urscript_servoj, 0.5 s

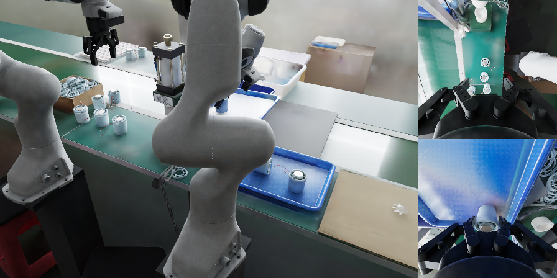R joints 27 23 -7 -119 41 143 34, 558 -51 104, 1 38 -93, -100 1 -1, 59. L joints 0 -41 -1 -154 -1 111 45, 320 305 295, -4 0 -100, -100 1 4, 85. Camera -515 -587 744, 72 40 -57, 48 -88 -1
servoj([0.4729, 0.4062, -0.1162, -2.0699, 0.7124, 2.5001, 0.5861]) # right
rq_move(79) # right
servoj([-0.0011, -0.7137, -0.0113, -2.6929, -0.0118, 1.9450, 0.7878]) # left
rq_move(0) # left

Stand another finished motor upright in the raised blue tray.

servoj([0.4760, 0.3012, -0.1427, -2.1016, 0.6568, 2.4305, 0.6286]) # right
rq_move(21) # right
